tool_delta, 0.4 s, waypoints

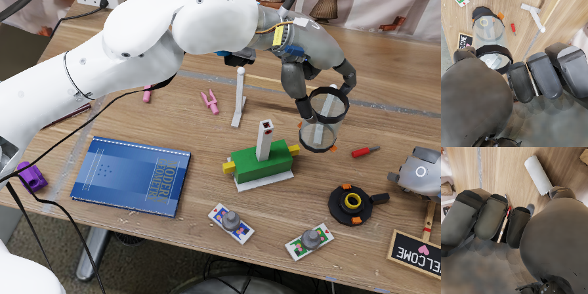R 414 859 424, 30 87 40, 71 7 -70, 34, tips -45 -142 236, -42 -184 234, -11 -138 135, 9 -142 131, 21 -151 119. L 156 551 415, 11 98 -15, 67 4 74, 61, tips -61 138 231, -63 214 230, -18 148 133, 0 151 127, 13 162 117. Camera 903, 0 86 52, 100 0 0

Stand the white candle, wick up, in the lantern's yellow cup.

R498502536500500500503i500501500m500500500 L500500500500500500457t500499500i500499500
